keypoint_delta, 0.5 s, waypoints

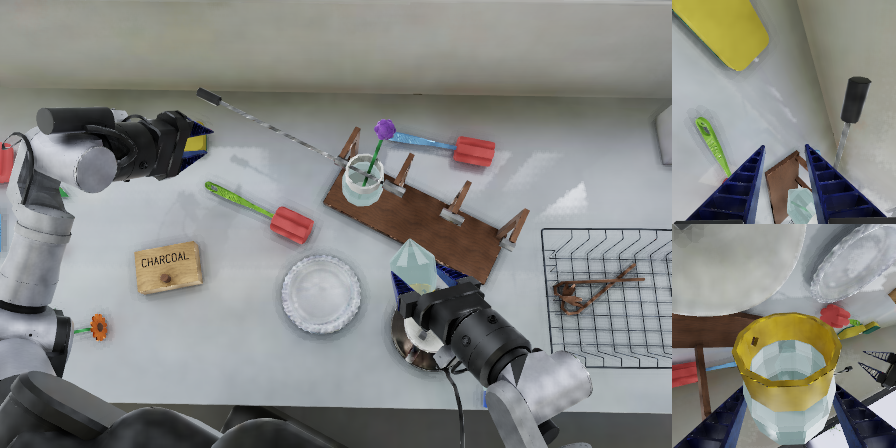R 133 854 155, -42 67 62, -91 -31 -28, 76. L -243 864 402, 42 77 47, 38 -63 68, 42. Camera 1002, 0 96 27, 100 0 0

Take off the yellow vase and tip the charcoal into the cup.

R415536579559539402623595452 L523536472498557417486513388
